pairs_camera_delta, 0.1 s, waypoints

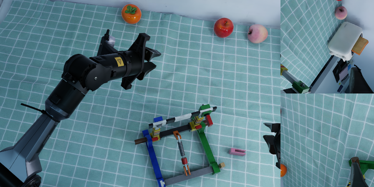R 359 107 823, -10 -18 98, -3 98 17, 29. L 33 -88 760, 65 -19 73, 32 -80 -50, 29. Camera 1022, 0 -42 -91

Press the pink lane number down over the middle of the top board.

R: position x=+9 y=+55 z=+109 rotation rx=-25.8 ry=-11.2 rz=+9.1 grip=+1 | L: position x=+0 y=-2 z=+11 rotation rx=-2.2 ry=+0.3 rz=-2.1 grip=+1
